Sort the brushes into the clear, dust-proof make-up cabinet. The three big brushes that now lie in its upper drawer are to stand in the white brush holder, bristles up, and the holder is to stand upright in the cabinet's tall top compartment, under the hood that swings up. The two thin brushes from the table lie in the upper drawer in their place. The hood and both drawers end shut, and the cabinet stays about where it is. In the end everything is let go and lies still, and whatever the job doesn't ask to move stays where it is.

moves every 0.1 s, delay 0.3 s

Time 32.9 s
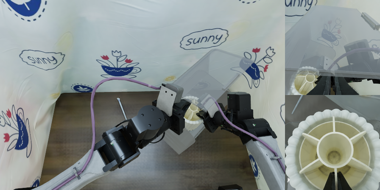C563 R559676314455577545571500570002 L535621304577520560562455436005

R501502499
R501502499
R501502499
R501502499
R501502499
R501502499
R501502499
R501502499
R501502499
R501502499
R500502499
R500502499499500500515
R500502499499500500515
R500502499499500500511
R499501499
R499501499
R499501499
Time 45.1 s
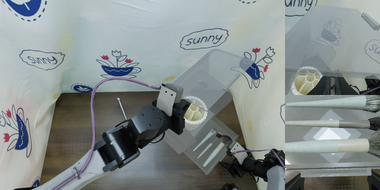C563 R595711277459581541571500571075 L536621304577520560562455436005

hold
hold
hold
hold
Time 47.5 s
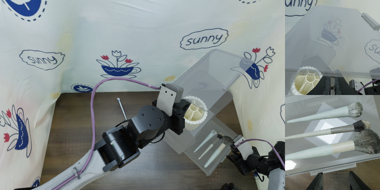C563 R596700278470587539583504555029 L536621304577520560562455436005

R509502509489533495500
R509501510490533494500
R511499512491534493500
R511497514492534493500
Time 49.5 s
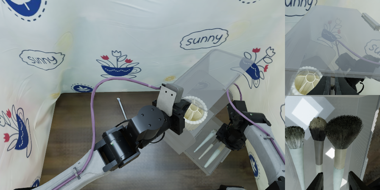C563 R592703290505600492572490432029 L536621304577520560562455436005

R506496500500500496500
R505497500500500496500
R504498501
R502499500
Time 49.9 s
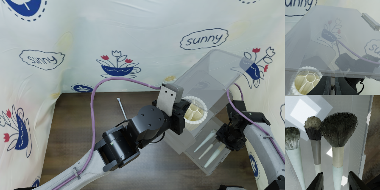C563 R593703289507599490569488429029 L536621304577520560562455436005

hold
hold
hold
hold
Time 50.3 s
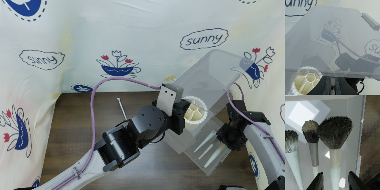C563 R594702289510599490568486428029 L536621304577520560562455436005

R500503501
R500506501
R500509502
R500512502
R500514502
R500514500
R501514499
R501515499
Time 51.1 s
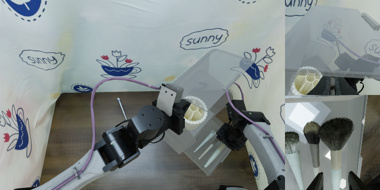C563 R594703290510599491569486428029 L536621304577520560562455436005

R501516498
R501517498
R502517498
R502517498
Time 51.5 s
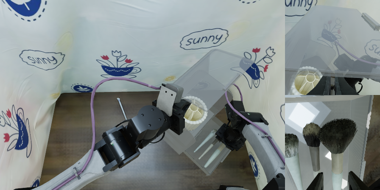C563 R594705290510599490569486428029 L536621304577520560562455436005

R502517498
R502516498
R502517498
R502517498
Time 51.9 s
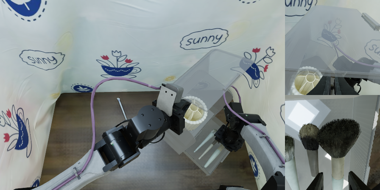C563 R594708289510599490569486429029 L536621304577520560562455436005

R502516498
R502516497
R503515497
R503516496
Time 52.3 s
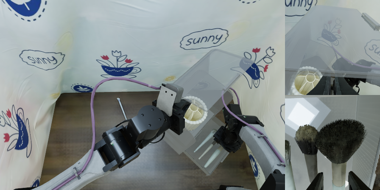C563 R594711289510599490569486429029 L536621304577520560562455436005

R503513497
R503510497
R502508498
R502508497
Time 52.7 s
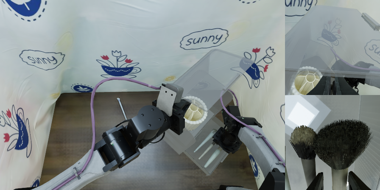C563 R594714289510599490569486429029 L536621304577520560562455436005

R502508497
R502508497
R502506497
R502503499
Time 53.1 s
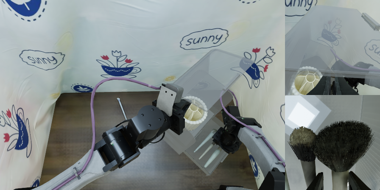C563 R594714289510599491569486429029 L536621304577520560562455436005

hold
hold
hold
hold
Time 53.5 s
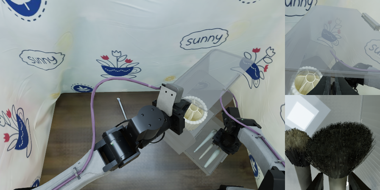C563 R594716288510599490569486429029 L536621304577520560562455436005

hold
R499500499500500501471
R499500499500500501471
R499500499500500501483
R499500500500501500483
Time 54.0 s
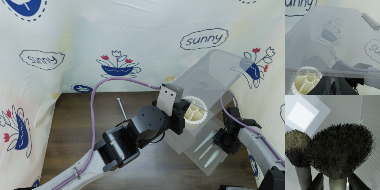C563 R595716288510599490569486429024 L536621304577520560562455436005

R499500499500501500483
R499479503
R499458507
R498441511505496501490
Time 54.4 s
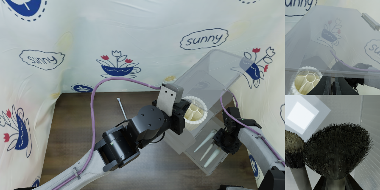C563 R595716288510599490569486429018 L536621304577520560562455436005

R496435512511492501490
R494444503514488501490
R493453499516485501490
R494459501517483501490
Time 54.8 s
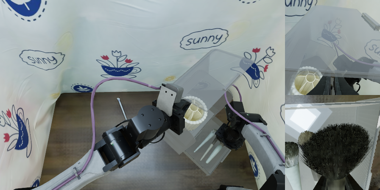C563 R595706292510599495570489429018 L536621304577520560562455436005

R494461505519481501490
R493461509521480501490
R493459511523480501490
R494457514524481501490
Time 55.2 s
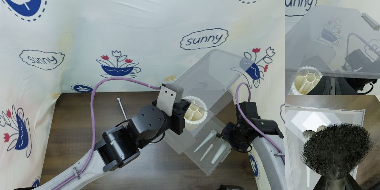C563 R594692292509599512578501438018 L536621304577520560562455436005

R493456515525480501490
R493454518526480501490
R492453519528479501490
R492451520529479501490
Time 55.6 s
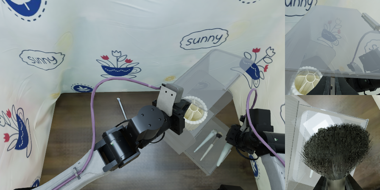C563 R593683291504595530588511453018 L536621304577520560562455436005

R491449520530479501490
R490447520530478501490
R489446520531477500490
R488445519531477500490
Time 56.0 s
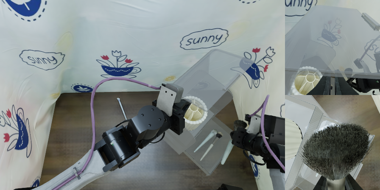C563 R592674293495587548593521471018 L536621304577520560562455436005

R486444518532476500490
R485442518532476499490
R485441517533476499490
R483440517533476499490
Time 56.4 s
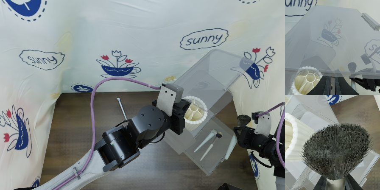C563 R591665295484575564595528491018 L536621304577520560562455436005

R483440516534476499490
R481440516534476498490
R481440516533477498490
R480440516533477498490
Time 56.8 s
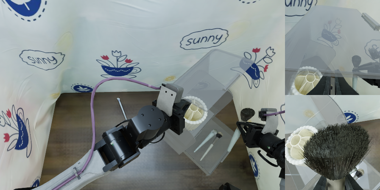C563 R589654299470559575594531513018 L536621304577520560562455436005

R479440516534477498490
R478441516534478498490
R477443516533478498490
R472449520531479499490
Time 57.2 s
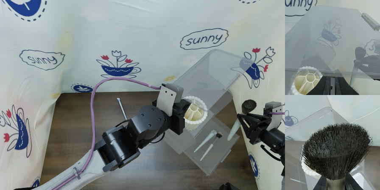C563 R585644303455540580589527537018 L536621304577520560562455436005

R466455524529479499490
R472463518523484499490
R473468520519489499490
R471474523516493499490
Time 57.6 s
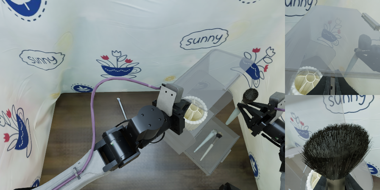C563 R580633309441520578581515557018 L536621304577520560562455436005

R468481525513494499490
R472488528511498499490
R479490526510501500490
R481491523509501500490
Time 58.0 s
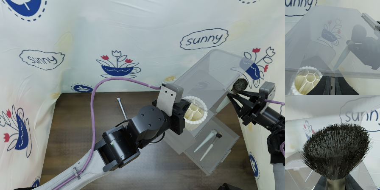C563 R570629316431510571572508569018 L536621304577520560562455436005

R485490519509501500490
R490491513508502500490
R493494507508501500490
R495495504507501500490
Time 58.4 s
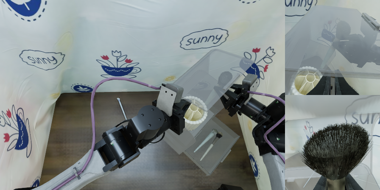C563 R563631324429508570570506571018 L536621304577520560562455436005

R495495503507500500490
R494493502507499500490
R493494502507499500490
R493494502507499500490
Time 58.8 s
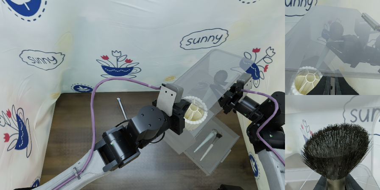C563 R562634327430508571572505570018 L536621304577520560562455436005

R493494502507499500490
R495490501507499501490
R495487500507499501490
R495486500507499501490
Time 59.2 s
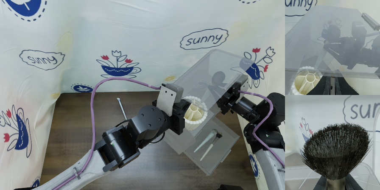C563 R561637327430508571572505570018 L536621304577520560562455436005

R495485500507499500490
R495486499506499500490
R495486499506499500490
R496487499505499500490
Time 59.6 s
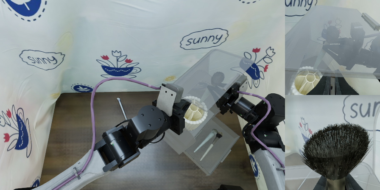C563 R561638328430507571572504569018 L536621304577520560562455436005

R498489499504500500490
R499491499503500500490
R499493499
R500494499
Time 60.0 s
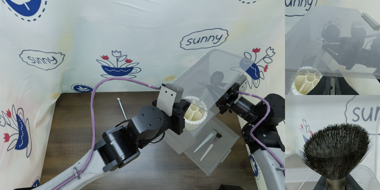C563 R560636328430505571571502570018 L536621304577520560562455436005

R500495499
R500496499
R500496499
R500497499
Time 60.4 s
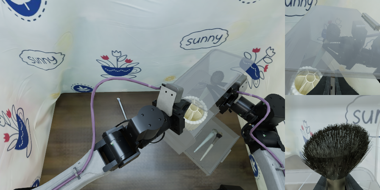C563 R560635328430504571571501570018 L536621304577520560562455436005

R500498499
hold
hold
hold
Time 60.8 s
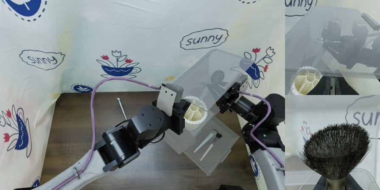C563 R560635327430504571571501570018 L536621304577520560562455436005

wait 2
R500510501
R499519501
R499530502
R499539502498500501490
R500544503497500502490
R501544503497500503490
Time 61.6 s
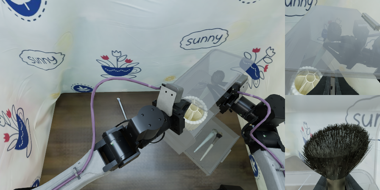C563 R559635327430503571571500570018 L536621304577520560562455436005

R502548505496500505490
R503550504495500506490
R504549504495500506490
R504546503495500506490
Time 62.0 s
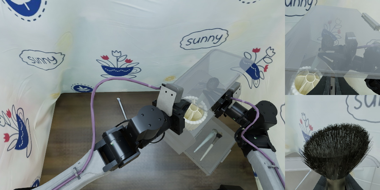C563 R559647327430504571571503570018 L536621304577520560562455436005

R503531501498499504514
R502518499499499503513
R502507498501499501511
R502507498
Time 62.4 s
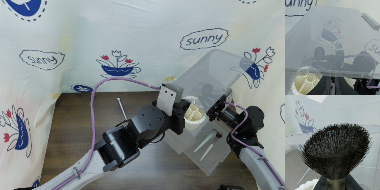C563 R559662329430505571571512570019 L536621304577520560562455436005

R503510498
R503512498
R502512498
R501510499
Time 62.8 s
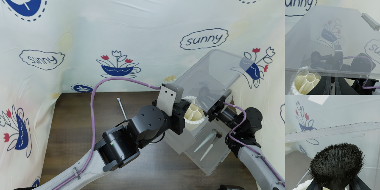C563 R559662329429502571570511570030 L536621304577520560562455436005

R510502489
R521495479
R521493477
R519492471498500500500
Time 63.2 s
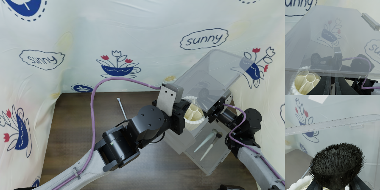C563 R560664329429504570570512570030 L536621304577520560562455436005

R518497468495499500500
R518503471493500500500
R514510474487503500500
R509520475480506500500
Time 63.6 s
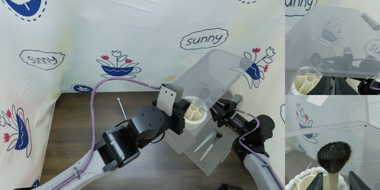C563 R569660322431502573572511568030 L536621304577520560562455436005

R508525476476510499500
R509526478474513499500
R511526481473515498500
R513527481472516498500
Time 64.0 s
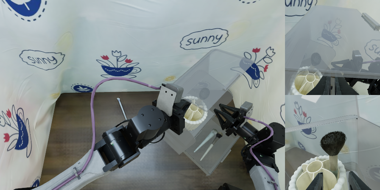C563 R574661314435508576576516563030 L536621304577520560562455436005

R514527479472517497500
R514527477473517496500
R514526476473517496500
R513525476473517496500
